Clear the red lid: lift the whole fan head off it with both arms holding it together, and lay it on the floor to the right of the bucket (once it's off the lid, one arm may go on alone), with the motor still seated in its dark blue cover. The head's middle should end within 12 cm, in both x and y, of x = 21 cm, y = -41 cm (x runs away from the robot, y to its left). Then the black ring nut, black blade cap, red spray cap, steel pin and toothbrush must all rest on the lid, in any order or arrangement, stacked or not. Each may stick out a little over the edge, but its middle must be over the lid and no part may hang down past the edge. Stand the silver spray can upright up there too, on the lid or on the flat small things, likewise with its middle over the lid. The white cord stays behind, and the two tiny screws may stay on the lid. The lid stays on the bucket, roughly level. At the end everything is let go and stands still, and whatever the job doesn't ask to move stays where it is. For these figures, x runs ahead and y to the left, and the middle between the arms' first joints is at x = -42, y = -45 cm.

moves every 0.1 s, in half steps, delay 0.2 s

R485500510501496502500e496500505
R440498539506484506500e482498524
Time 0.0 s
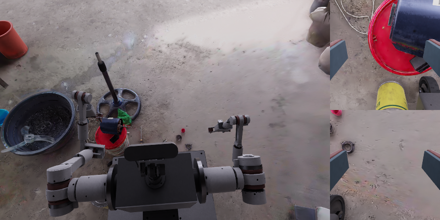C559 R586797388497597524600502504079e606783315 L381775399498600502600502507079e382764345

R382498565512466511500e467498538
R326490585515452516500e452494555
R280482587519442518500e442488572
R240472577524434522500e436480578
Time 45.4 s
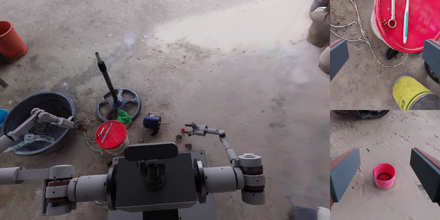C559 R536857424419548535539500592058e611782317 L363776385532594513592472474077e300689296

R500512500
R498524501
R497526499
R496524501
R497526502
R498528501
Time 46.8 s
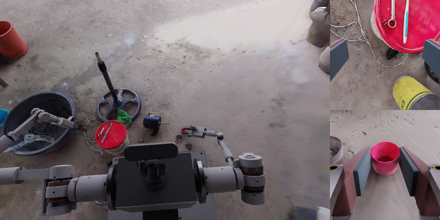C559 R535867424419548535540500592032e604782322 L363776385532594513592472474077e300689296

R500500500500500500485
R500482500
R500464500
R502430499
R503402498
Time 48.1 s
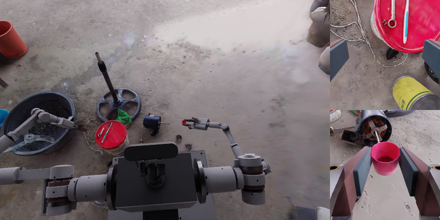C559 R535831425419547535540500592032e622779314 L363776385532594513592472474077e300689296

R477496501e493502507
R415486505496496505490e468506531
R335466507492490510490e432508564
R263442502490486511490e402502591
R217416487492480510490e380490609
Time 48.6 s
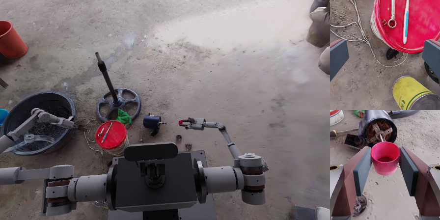C559 R518830426417546531537505593032e614779321 L363776385532594513592472474077e300689296

R191392463495476508490e362472619
R195380439499474503490e354454617
R209378413506472498490e350434610
R247386398511476495490e359424592
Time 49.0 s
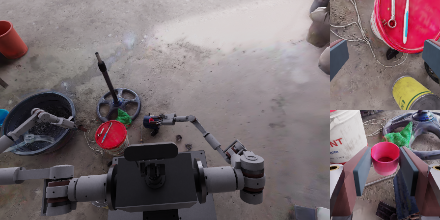C559 R454810418411543515522513597032e589774342 L363776385532594513592472474077e300689296

R287402390514478493490e373418573
R335424397514480493490e393422556
R387450419511486495490e422438534
R437472451508492497490e454464518
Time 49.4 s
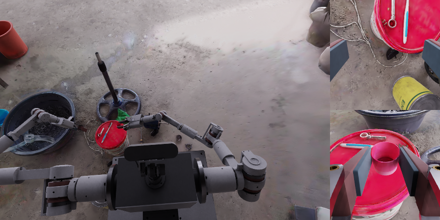C559 R408789396411546504507504600032e563760359 L363776385532594513592472474077e300689296

R478490481e483486506
R496498498
hold
hold
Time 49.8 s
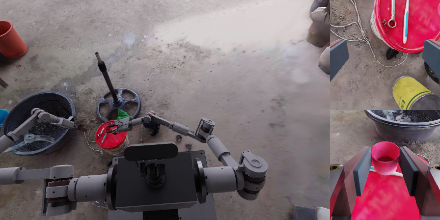C559 R400786390412547503504501600032e555754362 L363776385532594513592472474077e300689296

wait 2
R500512500
R500524500
R500528500e489530464
R502528499e486536457
R499526498
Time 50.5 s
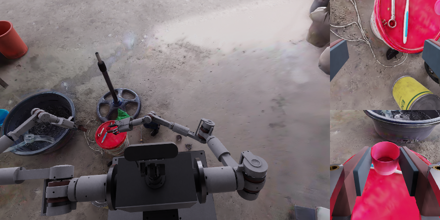C559 R401791391412548504504499600032e555756360 L363776385532594513592472474077e300689296

R499528498
R500518500e486522468
R500516500e488520470
R498510497e499504496 Le500502500
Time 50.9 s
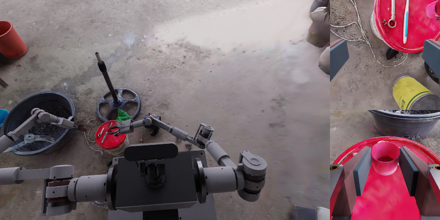C559 R401796391412548504504499600032e553761354 L363776385532594513592472474077e300689296

R500516500
R501524502
R502516499e503500501 Le500500500
R502518499
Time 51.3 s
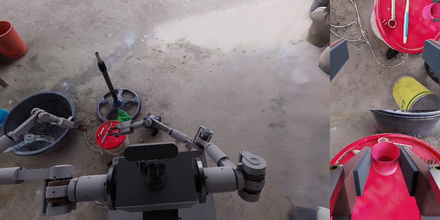C559 R401798392412547504504500600032e551762352 L363776385532594513592472474077e300689296

R500524500
R500516500e501500502 Le500500500
R500516500
R502516499
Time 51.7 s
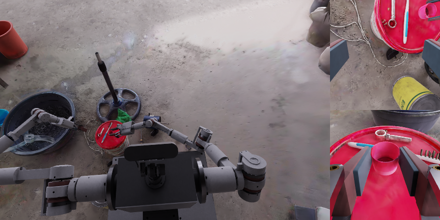C559 R401803391412547503504501600032e551763351 L363776385532594513592472474077e300689296

R499510498
R499506498e502498503 Le500500500
R500508500
R502508499502500499514
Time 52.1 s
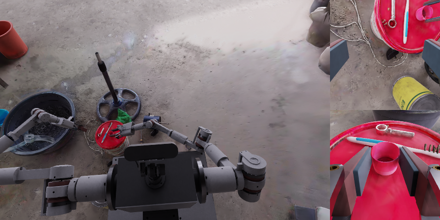C559 R400805391412547504504501600032e551763351 L363776385532594513592472474077e300689296

R500502500500500500511
R500500500500500500508
hold
hold
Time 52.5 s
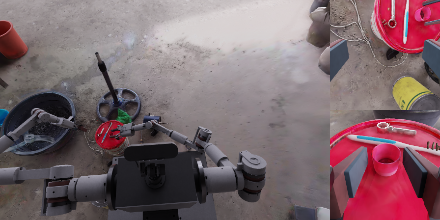C559 R401806391412548503504500600042e551763351 L363776385532594513592472474077e300689296

hold
R500482500
R501464502
R501438516
R502418529e491488508
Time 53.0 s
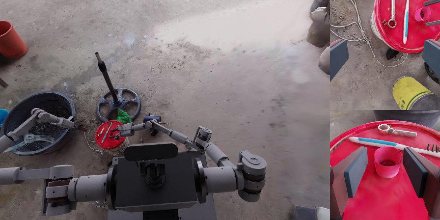C559 R400802390412548503504500600042e551762353 L363776385532594513592472474077e300689296

R502408544500500500516e483484506
R503404553498502504516
R502430539501500502529
R501448531502500499520
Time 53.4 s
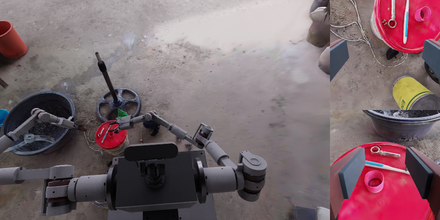C559 R401784398412548503504501600056e550758356 L363776385532594513592472474077e300689296

R501474516502500499512e491494501
R501492504e493506490
hold
hold
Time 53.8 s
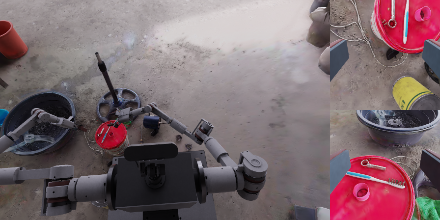C559 R402777404412547504504500600076e549754360 L363776385532594513592472474077e300689296

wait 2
R508508505e506506498
R533530517498502501500e527518497
R566560528494502502500e552532492
R602592539494502502500e577546486
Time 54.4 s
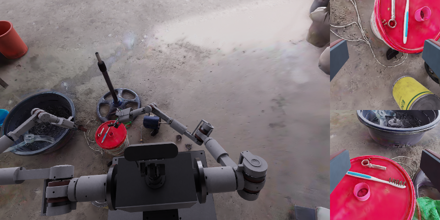C559 R404779404412547504504500600076e553757358 L363776385532594513592472474077e300689296

R632614545494504502500e597556477
R662634543494506502500e615560463
R683646536497510502500e627560450
R703652522496512501500e637554439
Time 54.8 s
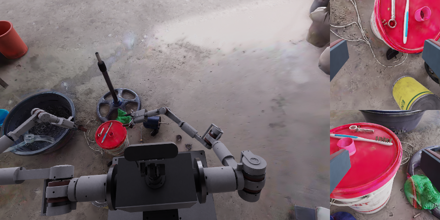C559 R431801413411545504506503600076e571766353 L363776385532594513592472474077e300689296

R719652510497512499500e639544428
R725644497499514498500e637534420
R723632483499514496500e630520417
R712616474503514493500e618508418
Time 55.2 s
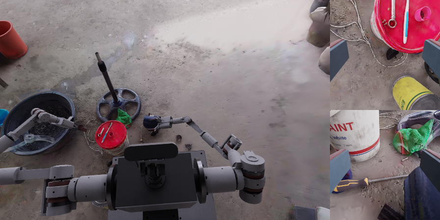C559 R476832416411544511514504599076e599775339 L363776385532594513592472474077e300689296

R690594469503514493500e603500423
R659574465502510492500e584494435
R623552472500508493500e562490452
R572528482e536494471
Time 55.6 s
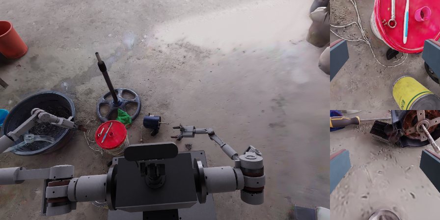C559 R517853410415548520524501597076e620777324 L363776385532594513592472474077e300689296

R526512492e512498490
R504502499
hold
hold
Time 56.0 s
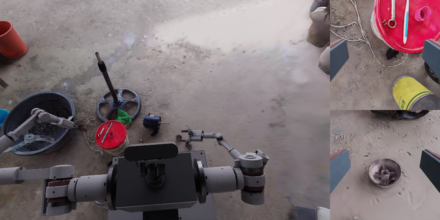C559 R526857407416549522526501597076e626776319 L363776385532594513592472474077e300689296

hold
R496512501
R493524500
R490526499
R490526499
R493518500e472512494
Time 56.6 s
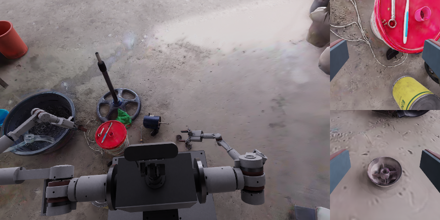C559 R525861407416549522526501597076e623777320 L363776385532594513592472474077e300689296

R494518502e471512495
R493520507
R493524504
R494516502
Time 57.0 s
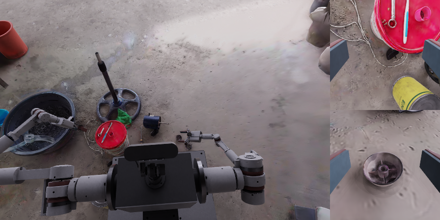C559 R524865408416549522525500597076e618779320 L363776385532594513592472474077e300689296

R496512501
R498506501502500499460
R500502500502500499460
R502500499500500500469
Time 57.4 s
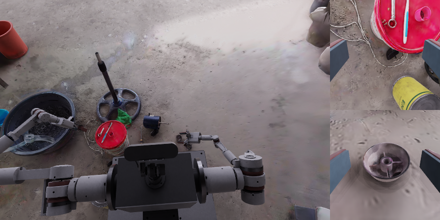C559 R523868408416549522526501597065e615780321 L363776385532594513592472474077e300689296

R500500500500500500484
R500500500500500500484
R500500500500500500484
R496480501
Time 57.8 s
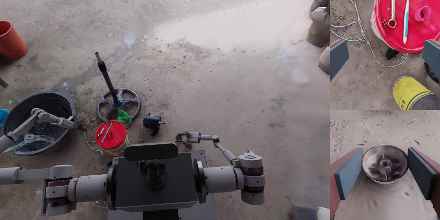C559 R522868408416549522525500597051e616780321 L363776385532594513592472474077e300689296

R489460502
R476432506
R462408511
R457400514
R453400516
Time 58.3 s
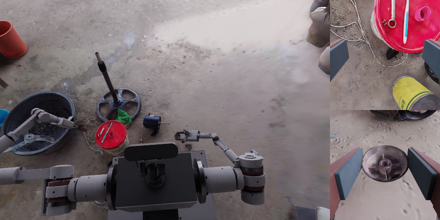C559 R517854409416549522526501597051e621778321 L363776385532594513592472474077e300689296

R450402516e513486523
R449402514e504488524
R459420515
R472444511
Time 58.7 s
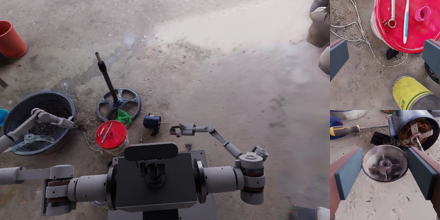C559 R506834411416550521525501597051e626774326 L363776385532594513592472474077e300689296

R487472506
R497492499
hold
hold
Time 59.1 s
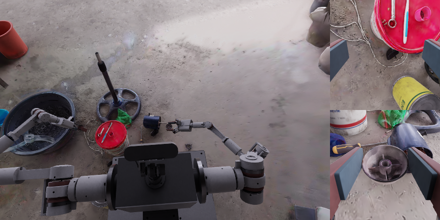C559 R502825414416549522525500597051e626772330 L363776385532594513592472474077e300689296

hold
R483498504e488502508
R438490512497500502490e458506527
R381476518495498503490e421506554
R330456521495496503490e387500576
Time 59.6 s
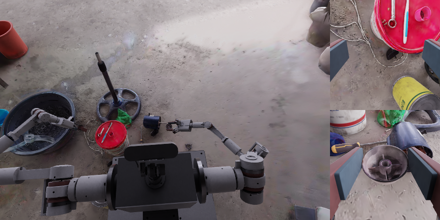C559 R498826414416550521526502597051e620772333 L363776385532594513592472474077e300689296

R292436514498494504490e361490586
R271420501499494503490e341474585
R268408485500494500490e333458578
R275400470504492499490e335446565
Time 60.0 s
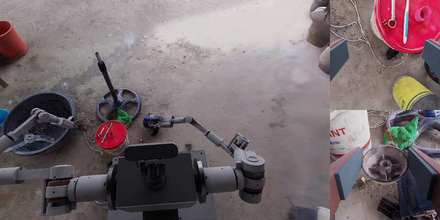C559 R456814418415549518524506597051e594770348 L363776385532594513592472474077e300689296

R296402459507492500490e348438549
R332414452506494498490e372440531
R376434457506496498490e404452517
R424458468506498501490e442470507
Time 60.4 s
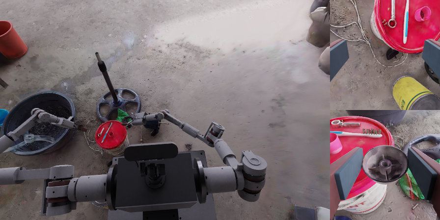C559 R413795410414549516520503598051e565760359 L363776385532594513592472474077e300689296

R473484489e479488501
R496498498
hold
hold
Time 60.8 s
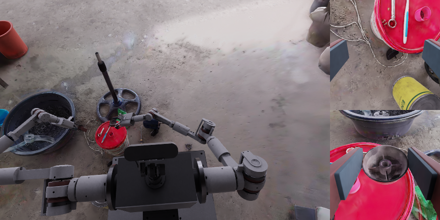C559 R404789407414549516519500598051e555755361 L363776385532594513592472474077e300689296

hold
R500512500
R500524500
R500528500
R500528500e479530461
R499528498e475534452
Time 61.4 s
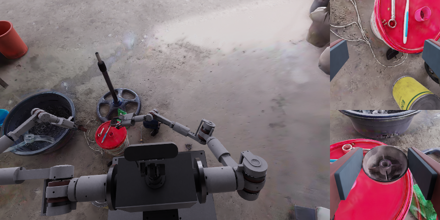C559 R404793408414549517519500598051e554757359 L363776385532594513592472474077e300689296

R498516497
R499520496
R500522500e486512478
R500516500e492506488 Le500502500
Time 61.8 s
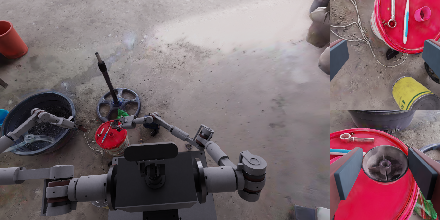C559 R404799407414549517519500598051e552761353 L363776385532594513592472474077e300689296

R498516497
R500524500
R500518500e499498503 Le500500500
R499516498
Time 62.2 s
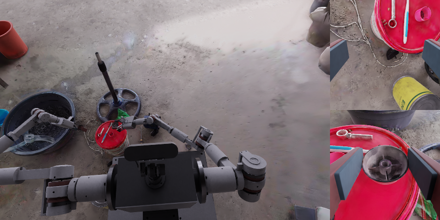C559 R404802408414549517519500598051e551762351 L362776385532594513593472474077e300689296

R502516499
R500510500
R500510500
R499506498500498500514
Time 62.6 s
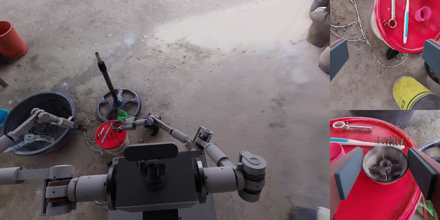C559 R404806407414549517519500598051e550762351 L362776385532594513593472474077e300689296

R499502498500498500511
R500500500500500500508
hold
hold
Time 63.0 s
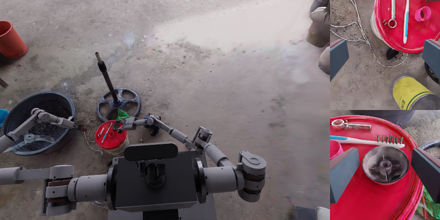C559 R404806407414549516519500598060e550762351 L362776385532594513593472474077e300689296

hold
R500486500
R501472502
R517452508
R532438513e530502514
R534452516502500499518e524508504
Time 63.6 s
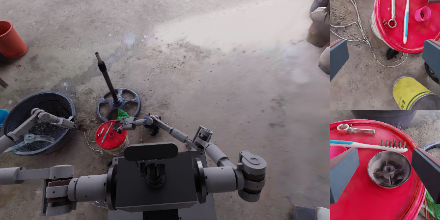C559 R405801406414549515518501598060e552762352 L362776385532594513593472474077e300689296

R530466516500502500518
R516486506500502500512
R504496502
hold
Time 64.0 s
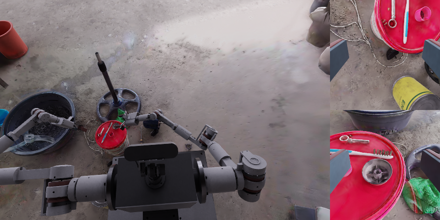C559 R412793410415550517519500598078e557762354 L362776385532594513593472474077e300689296

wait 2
R511510502e509504499
R544536512499498496500e531512499
R584570519500496493500e558520498
R625600526499496491500e588530493
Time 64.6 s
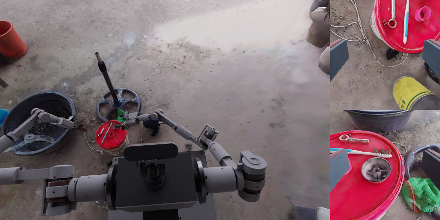C559 R415795410415550516518499598078e562764354 L362776385532594513593472474077e300689296

R662624521498496487500e612532484
R692638513498494487500e631532474
R714642499498494487500e643528464
R730638483496494486500e652520451
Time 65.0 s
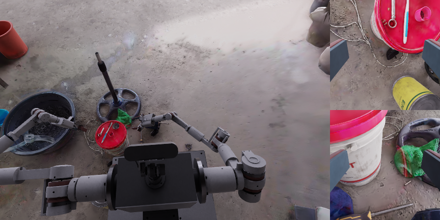C559 R447819414418556512513498599078e583769350 L362776385532594513593472474077e300689296

R740626465495492489500e653508441
R740610453496494491500e652498432
R729594441498496489500e642486429
R710572437497496492500e628478429
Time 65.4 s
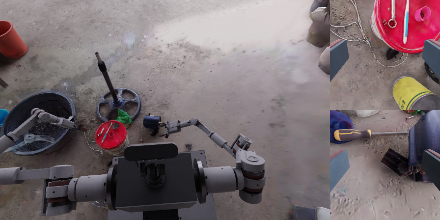C559 R497846407422563505507499600078e614772339 L362776385532594513593472474077e300689296

R685554436498496494500e608472434
R651536447e587472443
R612522456499498498500e563476457
R566514473e536484474
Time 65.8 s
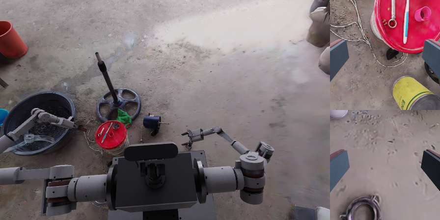C559 R537858395425566503504499600078e636768326 L362776385532594513593472474077e300689296

R525506491e513494491
R505502497
hold
hold
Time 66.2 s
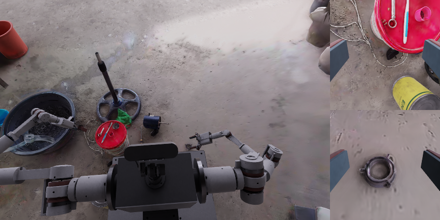C559 R545859391425566502503500600078e643765322 L362776385532594513593472474077e300689296

hold
R496510498
R494522494
R492526491
R490524492e467532476
R492526495e463536472
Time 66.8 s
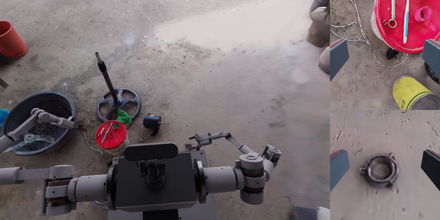C559 R544863390425566502502500600078e640767321 L362776385532594513593472474077e300689296

R492526498
R496526498
R498516497
R497510499e481516486
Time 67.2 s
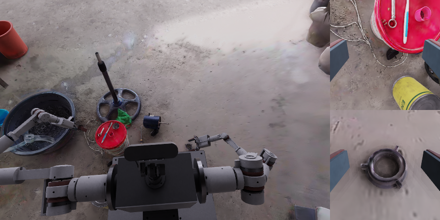C559 R543869389425567502502500600078e635772318 L362776385532594513593472474077e300689296

R497510499e477516486
R497506499499502503460
R500502500501500502460
R500500500500500500469
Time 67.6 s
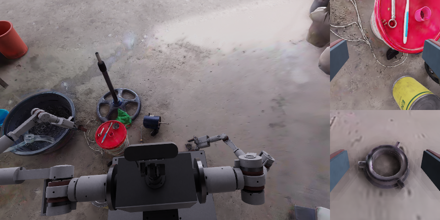C559 R542871388425566502502500600068e632774317 L362776385532594513593472474077e300689296

R500500500500500500479
R500500500500500500479
R500500500500500500479
R496480501
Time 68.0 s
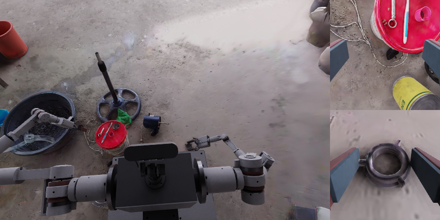C559 R543871389425566502503500600058e632774316 L362776385532594513593472474077e300689296

R489460502
R471432507
R457410511
R448402512
R444400513
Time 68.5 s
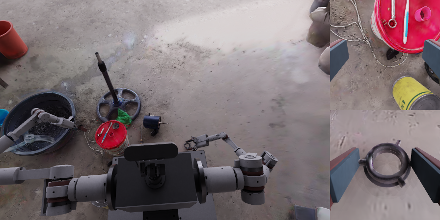C559 R536858388425566501502501600058e636771317 L362776385532594513593472474077e300689296

R444402513
R444402513
R443402516
R443400516e486492538
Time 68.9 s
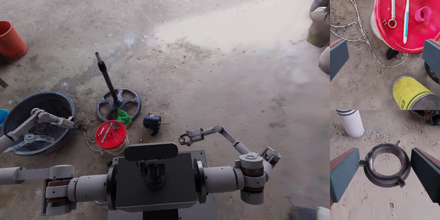C559 R524836391425566501503501600058e638768323 L362776385532594513593472474077e300689296

R442400514e481492541
R441402512
R454424511
R468444509
